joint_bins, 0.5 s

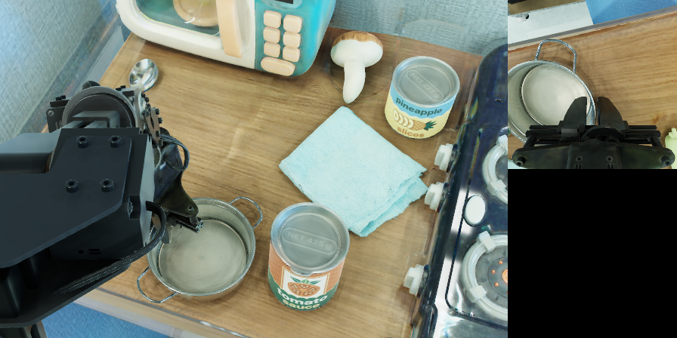R joints 24 14 30 -6 47 36, 264 101 26, -3 -11 -99, 15 98 -11, 10. Camera 11 -97 609, 50 20 -84, 38 -92 0

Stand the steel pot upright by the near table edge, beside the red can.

129 116 124 129 144 127 133
